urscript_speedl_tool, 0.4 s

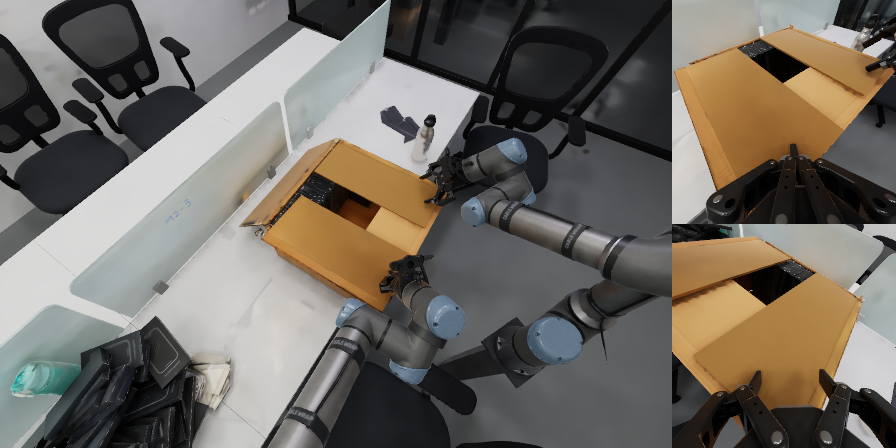R 303 881 640, -63 77 12, -10 -23 97, 87. L 166 875 329, -18 78 60, 96 0 29, 0. Camera 1107, 0 87 50, 100 0 0

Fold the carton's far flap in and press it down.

speedl(in_tool([0.019, 0.001, -0.035, -0.12, 0.01, 0.31]), a=5) # right
rq_move(0) # right
speedl(in_tool([0.036, -0.008, -0.028, -0.08, -0.20, 0.12]), a=5) # left
rq_move(255) # left
